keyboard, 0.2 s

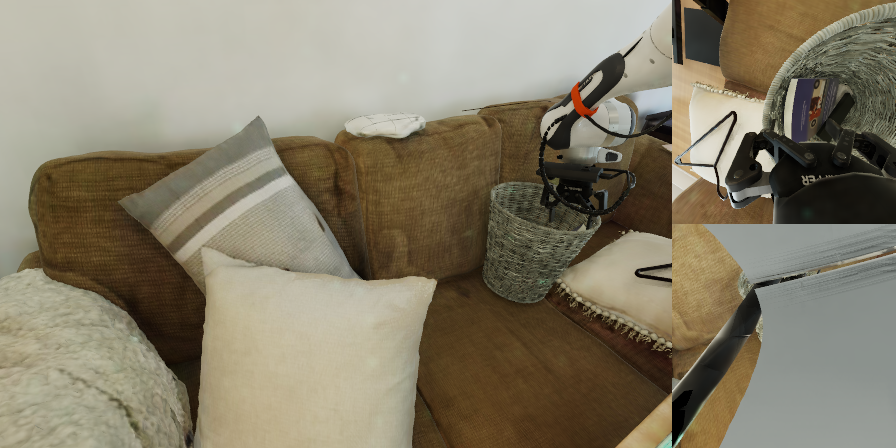R 631 595 903, 8 96 -26, -68 24 69, 88. Camera 842, 2 56 83, 100 -3 0

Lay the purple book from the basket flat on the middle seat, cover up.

> a1 f10 s1 x1
